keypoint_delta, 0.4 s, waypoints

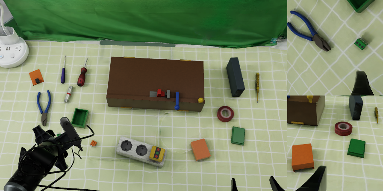R 306 891 143, -2 38 92, 100 -5 4, 100. L -266 910 260, -13 89 43, 54 43 -72, 40. Camera 1027, 0 91 42, 100 0 0

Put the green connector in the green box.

L533527569420494431460514447
